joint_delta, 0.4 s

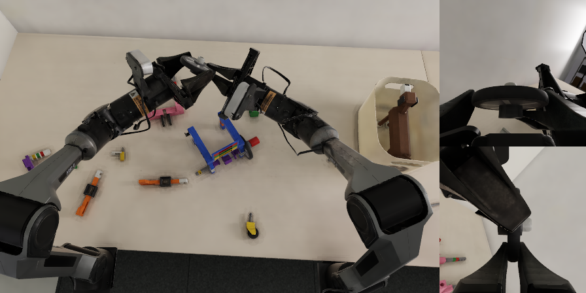R joints 25 106 -66 -48 -52 -6, 407 40 297, 49 87 4, 63 -38 68, 10. L joints -15 92 -52 53 -52 -60, 400 70 318, 64 -77 2, -73 -60 32, 79. Camera -3 0 878, 37 2 -93, 6 -100 0

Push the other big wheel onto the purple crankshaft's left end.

R501498503499502503490 L500498498506506496515
